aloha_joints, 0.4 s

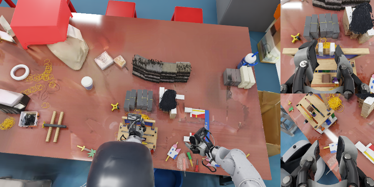R joints -38 8 16 -111 -6 -35 10, 356 -297 251, 43 72 -54, 70 -65 -30, 35. L joints 78 -97 -46 -103 106 38 -50, 460 -24 240, 89 -6 -46, -5 -100 2, 32. Camera 58 -50 1396, 44 2 -90, 8 -100 1
[1.361, -1.695, -0.800, -1.793, 1.856, 0.669, -0.877, 0.27, -0.661, 0.141, 0.275, -1.934, -0.103, -0.607, 0.178, 0.29]

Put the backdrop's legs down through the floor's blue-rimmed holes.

[1.378, -1.687, -0.802, -1.751, 1.814, 0.678, -0.795, 0.00, -0.661, 0.141, 0.275, -1.934, -0.103, -0.607, 0.178, 0.29]
